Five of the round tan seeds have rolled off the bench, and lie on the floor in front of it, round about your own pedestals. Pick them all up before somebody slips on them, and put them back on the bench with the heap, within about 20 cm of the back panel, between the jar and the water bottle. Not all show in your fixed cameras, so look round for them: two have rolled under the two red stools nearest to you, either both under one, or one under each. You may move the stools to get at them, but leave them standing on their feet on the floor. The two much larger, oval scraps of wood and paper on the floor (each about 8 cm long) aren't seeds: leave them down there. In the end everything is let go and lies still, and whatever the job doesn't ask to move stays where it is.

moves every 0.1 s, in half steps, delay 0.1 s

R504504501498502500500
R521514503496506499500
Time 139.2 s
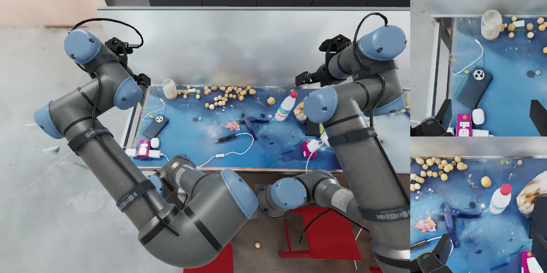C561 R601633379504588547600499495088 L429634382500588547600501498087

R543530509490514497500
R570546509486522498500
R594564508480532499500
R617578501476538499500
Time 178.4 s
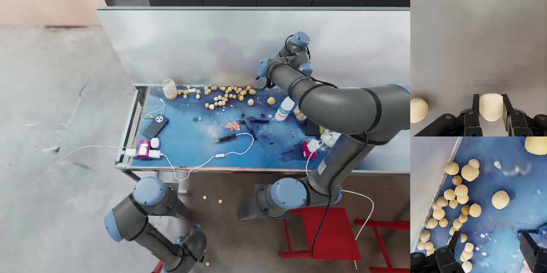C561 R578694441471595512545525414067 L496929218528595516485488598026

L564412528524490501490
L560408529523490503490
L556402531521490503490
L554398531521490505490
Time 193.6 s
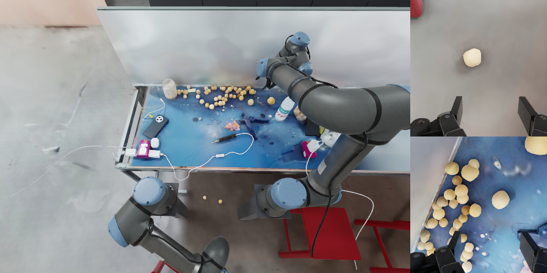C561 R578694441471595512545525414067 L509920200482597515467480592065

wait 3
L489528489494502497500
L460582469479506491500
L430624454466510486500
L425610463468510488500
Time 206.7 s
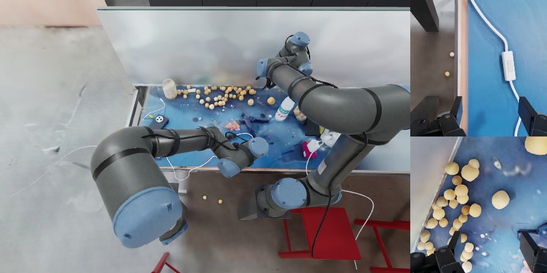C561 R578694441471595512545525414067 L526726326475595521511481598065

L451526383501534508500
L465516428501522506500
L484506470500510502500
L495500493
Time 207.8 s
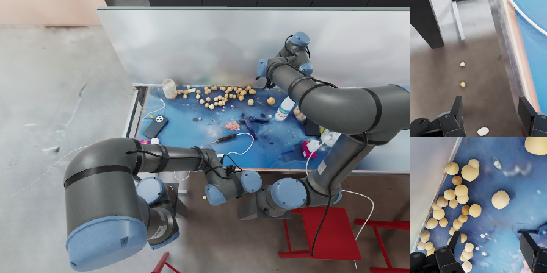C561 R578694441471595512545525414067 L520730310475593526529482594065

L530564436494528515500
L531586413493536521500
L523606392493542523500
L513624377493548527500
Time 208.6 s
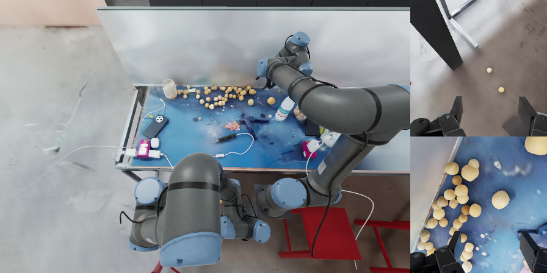C561 R578694441471595512545525414067 L521771271463585537575505566065

L399662388502554534500
L386654409504550530500
L378640431505546528500
L383624454507540523500
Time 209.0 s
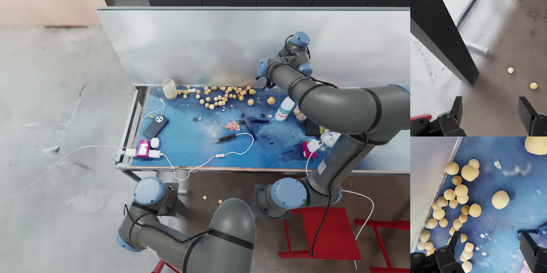C561 R578694441471595512545525414067 L501799253461577551590520538065

L398600473506534519500
L420576486504526516500
L451546494503516510500
L477520497500506504500
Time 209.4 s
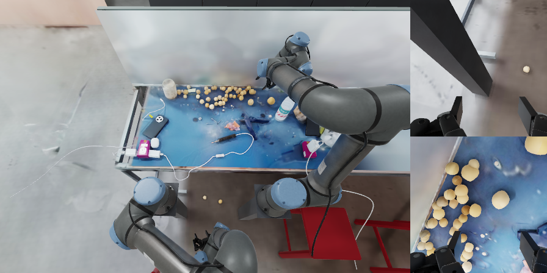C561 R578694441471595512545525414067 L485814249463571560593529523065

L494506499
hold
hold
hold
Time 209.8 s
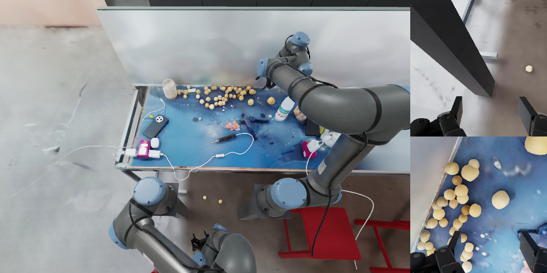C561 R578694441471595512545525414067 L485814249463571560593529523065

L508510499
L530534498498498498500
L562570496493496495500
L593608500489494491500
L616640510487492490500
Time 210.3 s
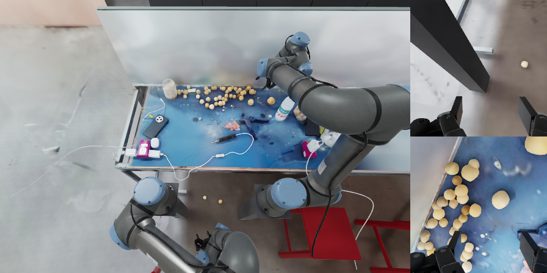C561 R578694441471595512545525414067 L494825249464574557593528523065

L630666524486492488500
L636686543486490486500
L631700564486490482500
L619706584487490479500
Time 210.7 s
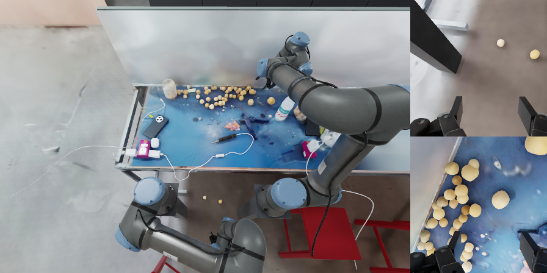C561 R578694441471595512545525414067 L519857255468582548594521527065

L601706598489490479500
L578698609491490479500
L553686616493490479500
L526666614498492480500
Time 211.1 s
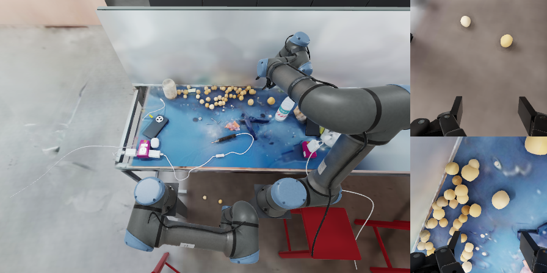C561 R578694441471595512545525414067 L535893274477589541594510531065

L507646608500492482500
L492620594502494484500
L481596577502494486500
L481568557503496490500
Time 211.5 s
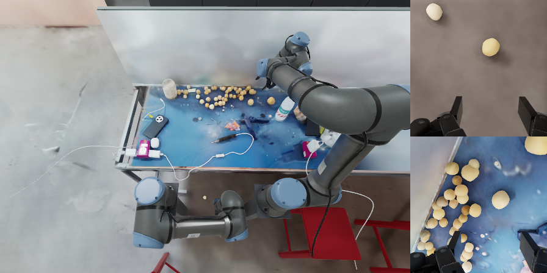C561 R578694441471595512545525414067 L535918292486590540593498536065

L484542534501496494500
L490518515
L496504502
hold
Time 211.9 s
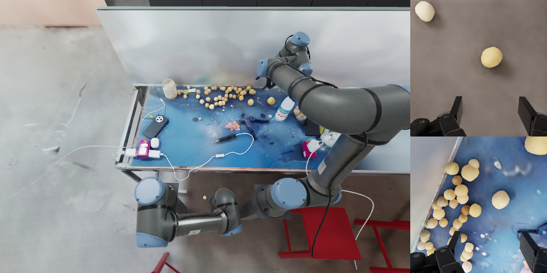C561 R578694441471595512545525414067 L533921295488591540593496537065

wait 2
L497522525496494500500
L487570576488482501500
L473610620482472498500
L465600609482474498500
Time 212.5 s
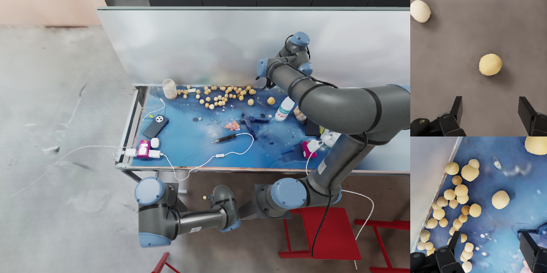C561 R578694441471595512545525414067 L532931307484593534589499545065

L477552557490486497500
L490514513
hold
hold
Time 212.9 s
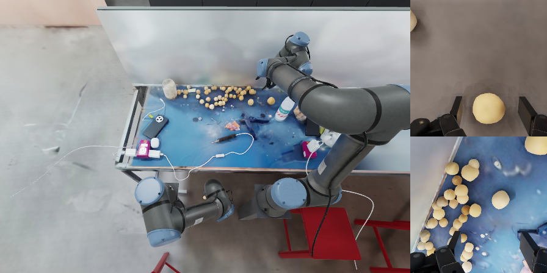C561 R578694441471595512545525414067 L529938314483594528586500551065

hold
hold
L500500498500500500460
L500500498500500500460
L498500498500500500460
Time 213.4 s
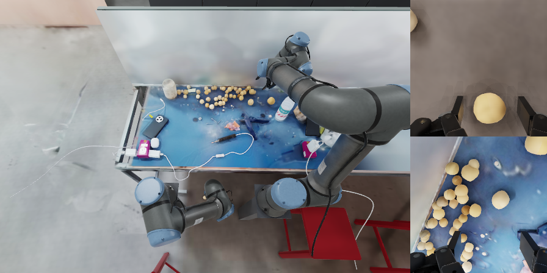C561 R578694441471595512545525414067 L529938314483594529586500551046

L498500500500500500460
L498500500500500500468
L500500500500500500468
L504478471504498501468
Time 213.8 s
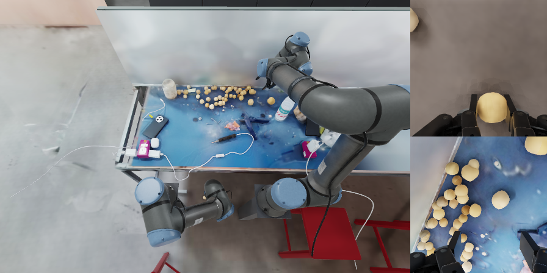C561 R578694441471595512545525414067 L529938313483594529586500551031

L509454442510498503490
L508432418512496502490
L508430420512496502490
L496428420510494501490
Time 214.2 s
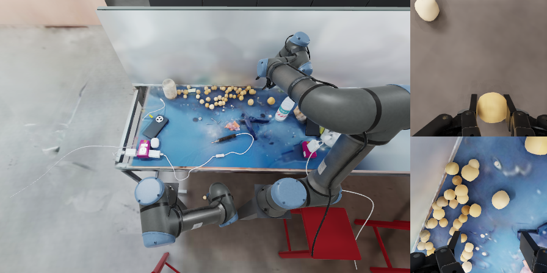C561 R578694441471595512545525414067 L529927300481592535585498553031

L490426423510492501490
L481424426510490501490
L479422428510490501490
L473418433510490499490
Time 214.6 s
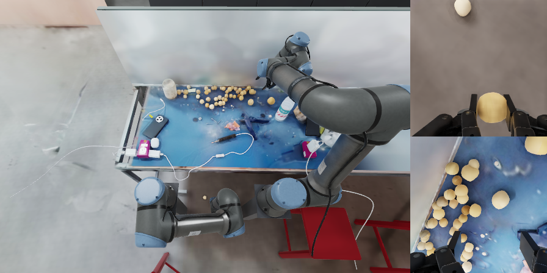C561 R578694441471595512545525414067 L525913286478589539582495557031

L470416437510488499490
L469412443510486497490
L467410446510484497490
L464404450510482497490
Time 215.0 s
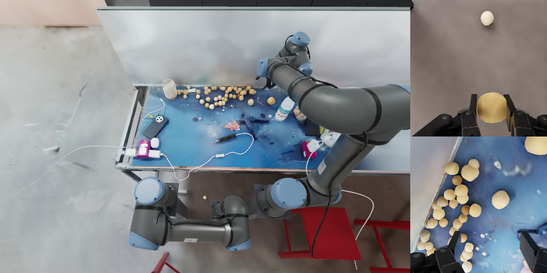C561 R578694441471595512545525414067 L519900277476587542577491563031

L464402454510480497490
L465398460509480495490
L465396464509480495490
L464394468511478493490
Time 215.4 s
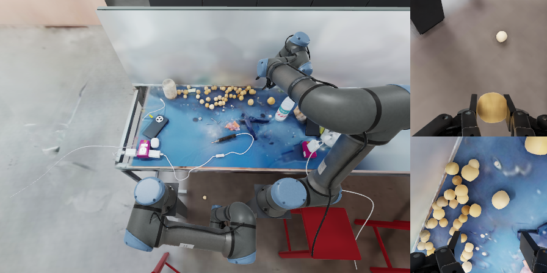C561 R578694441471595512545525414067 L512882270472585544568485572031

L466392472511476493490
L465388478511474491490
L467386480511474491490
L468384484511474491490
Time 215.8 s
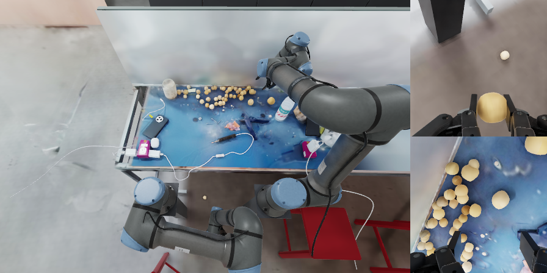C561 R578694441471595512545525414067 L505862265469584545555477580031

L470384488513472490490
L471382492513470488490
L473382493512470486490
L471382498510470487490
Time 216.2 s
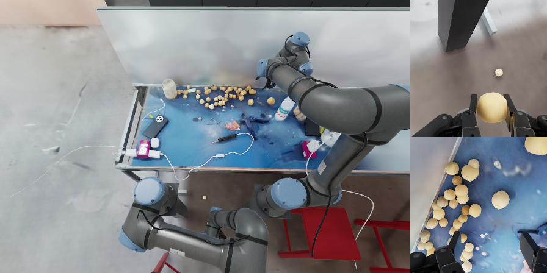C561 R578694441471595512545525414067 L500841264467582546538467586031

L474382501510470487490
L472384505512468484490
L475382507512466482490
L471386510512466482490
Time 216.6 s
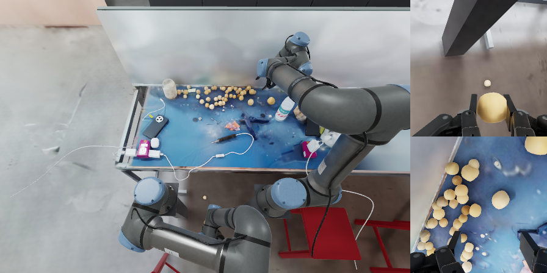C561 R578694441471595512545525414067 L494820264465582546517458589031

L473386511512466482490
L472392516514464480490
L472392518512464480490
L481432512508476487490
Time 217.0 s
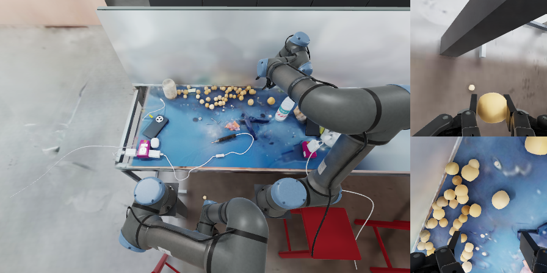C561 R578694441471595512545525414067 L489800267465583544492451587031

L493470505503490494490
hold
hold
hold
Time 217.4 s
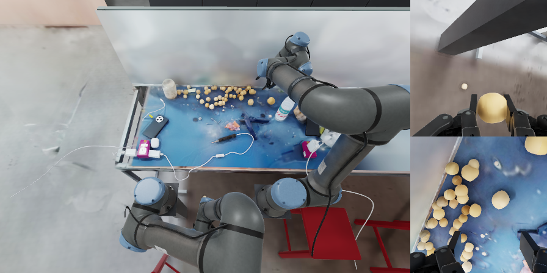C561 R578694441471595512545525414067 L488796267465583544487450585031

hold
L506496501500498498490
L523488505501488492490
L552474510502474482490
L579458518502460471490
L602440529503448461490
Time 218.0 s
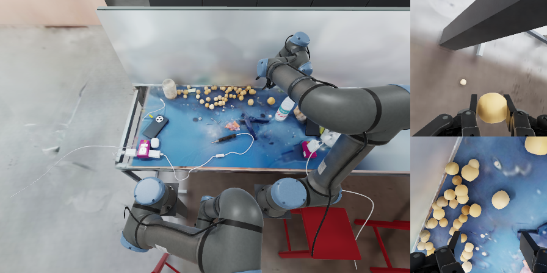C561 R578694441471595512545525414067 L495792269468586540472451582031

L619424546506436453490
L627406565508424449490
L630390585509416442490
L626374607508408438490
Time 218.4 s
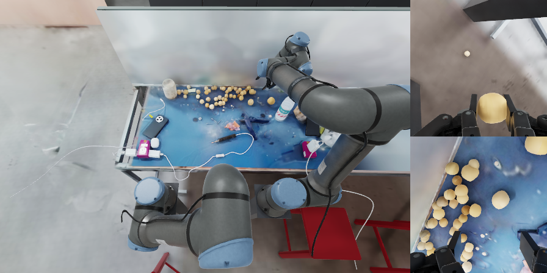C561 R578694441471595512545525414067 L517777280479592532426464557031

L614360625510404436490
L599348643510400434490
L576338654510400434490
L552334661510400434490
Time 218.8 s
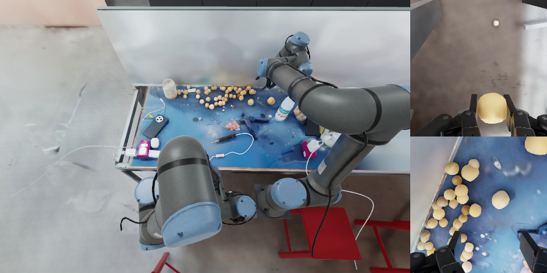C561 R578694441471595512545525414067 L535750304499595532400499499031

L528330662510402436490
L506334657510406438490
L484340645513414440490
L470350631511422442490
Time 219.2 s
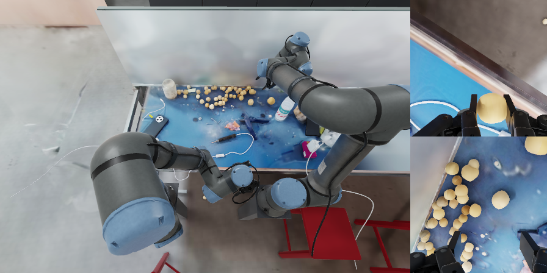C561 R578694441471595512545525414067 L537717335515589544429541442031

L459366610512430448490
L457382592510440454490
L458406570509452463490
L464428551507464473490
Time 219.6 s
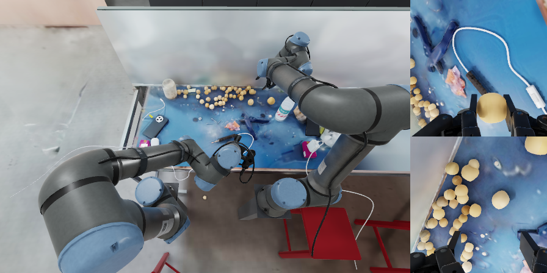C561 R578694441471595512545525414067 L530697351520581556467559426031

L477456529504478483490
L490480513501490492490
L497494504
L500498502
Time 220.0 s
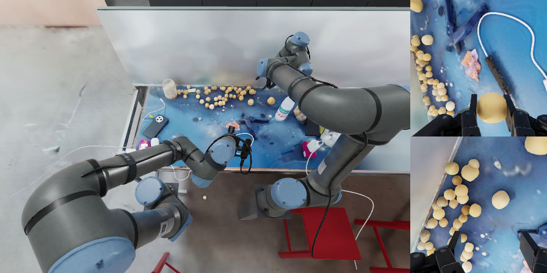C561 R578694441471595512545525414067 L528693353521579558476561425031

hold
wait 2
L505498507500498498490
L517498526495490495490
L535502554488478487490
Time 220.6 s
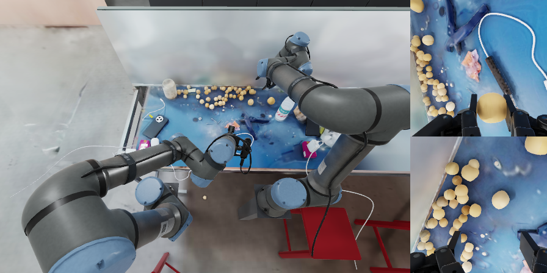C561 R578694441471595512545525414067 L529693355521579558478561424031

L551508586481466480490
L561518613477456475490
L566530639472448471490
L566544657470442469490
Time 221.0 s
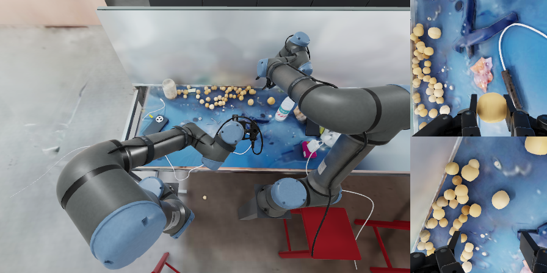C561 R578694441471595512545525414067 L539695373519584552507551414031

L562560672468438468490
L551576681468434468490
L539590683468432468490
L526598676470434469490
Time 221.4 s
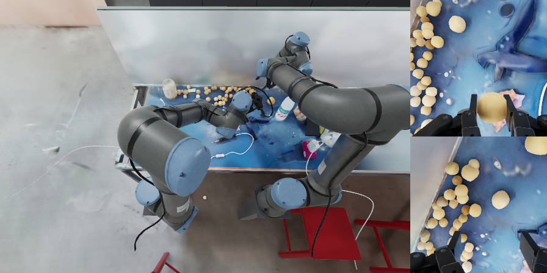C561 R578694441471595512545525414067 L550710409518590541555525420031

L514604663470438471490
L504600643475444475490
L497590617477452481490
L493572588484462486490
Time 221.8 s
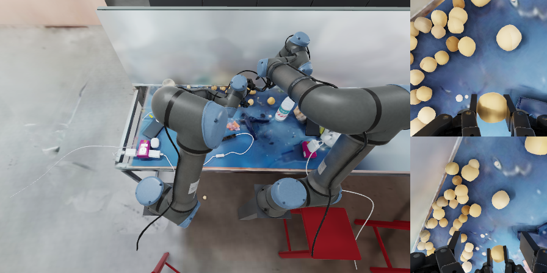C561 R578694441471595512545525414067 L551725432519592533579506439031

L493546555489476491490
L497524523495490495490
L499508504
hold
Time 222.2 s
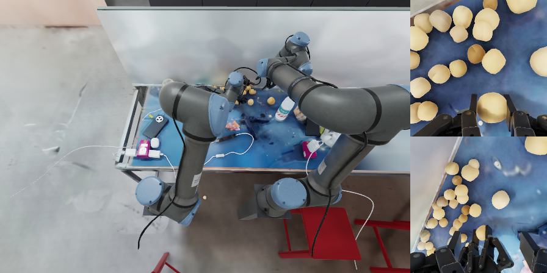C561 R578694441471595512545525414067 L550731440520593531585500447031

hold
hold
hold
L500500500500500500534
L500500500500500500534
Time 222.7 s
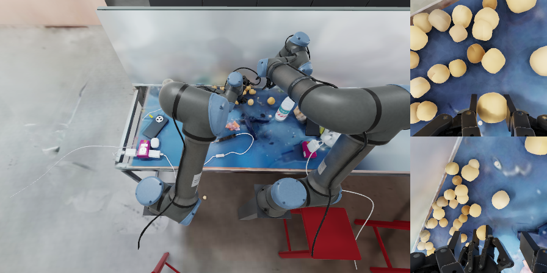C561 R578694441471595512545525414067 L550731439520593531585500447036

L500500500500500500534
L500498500500500500525
L491476473506504513513
L481454444513508527500
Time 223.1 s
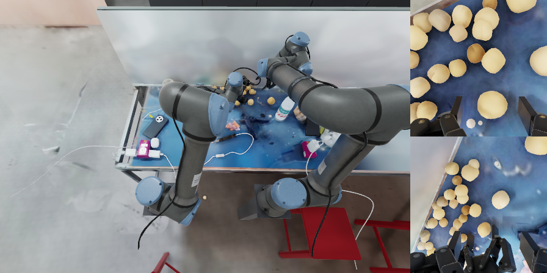C561 R578694441471595512545525414067 L549729437516593533584504446065

L472434421518512534500
L468432421520512534500
L464428422520512532500
L462428422520510534500
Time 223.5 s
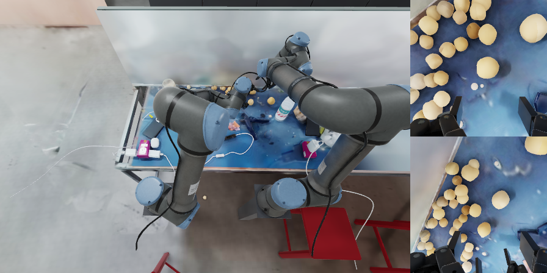C561 R578694441471595512545525414067 L544719425501591542578526442065

L458424423520510532500
L454424423522510533500
L450422424522510531500
L450422424522510531500
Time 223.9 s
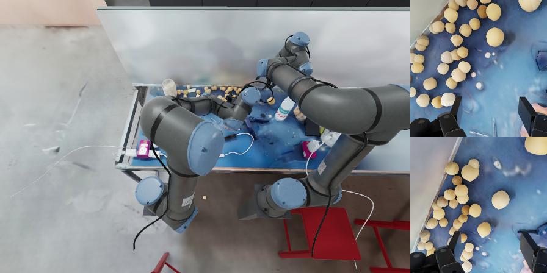C561 R578694441471595512545525414067 L535706411486583554566548443065

L448420424520510532500
L444420422522510531500
L442418423522508531500
L440418423524508529500
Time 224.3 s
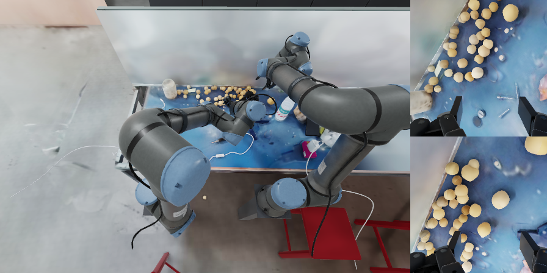C561 R578694441471595512545525414067 L525692397474571565552567447065

L438418425522508530500
L436420425522508530500
L436418425524506529500
L434420424524506529500
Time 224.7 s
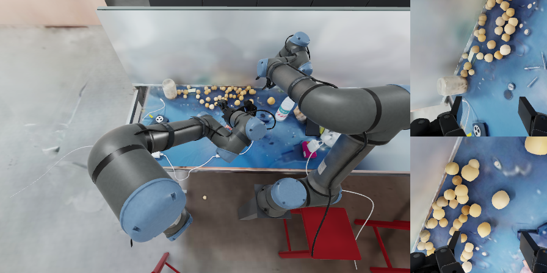C561 R578694441471595512545525414067 L512675382464553577533584457065

L458448451516504518500
L483476478507502507500
hold
hold
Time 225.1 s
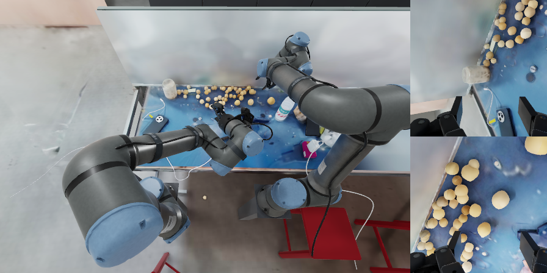C561 R578694441471595512545525414067 L508671378462547580528588461065

hold
hold
L507508495499502504500
L524536479492510513500
L549574454485522526500
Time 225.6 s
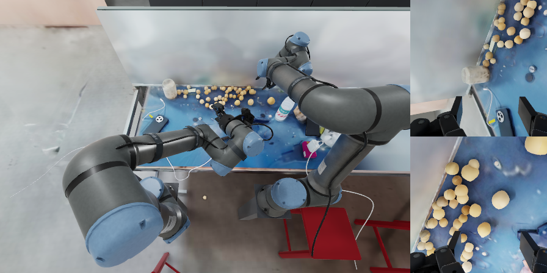C561 R578694441471595512545525414067 L511674375463548580522588458065

L567614421477536541500
L575646390472546554500
L569666362470554566500
L554682338471562576500
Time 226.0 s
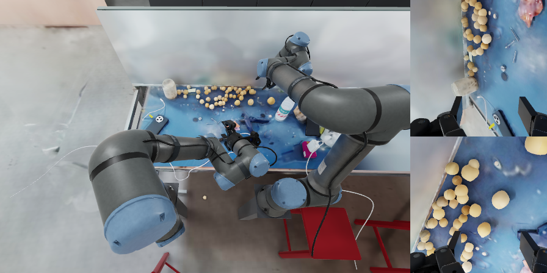C561 R578694441471595512545525414067 L522696359469550581486582444065

L530686319474568586500
L496684311479572591500
L463670317486572595500
L433654333492572596500
